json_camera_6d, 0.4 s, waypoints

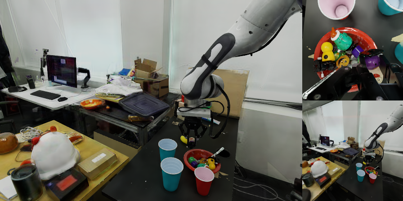R 194 199 766, -1 99 12, -94 -5 33, 28. Camera 618, 1 -93 -36
{"arm": {"position": [0.194, 0.199, 0.766], "rotation": [-0.337, 0.112, -0.935, -0.942, -0.045, 0.334], "gripper": 0.028}}

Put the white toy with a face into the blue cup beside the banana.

{"arm": {"position": [0.103, 0.176, 0.787], "rotation": [-0.331, 0.302, -0.894, -0.944, -0.110, 0.312], "gripper": 0.000}}
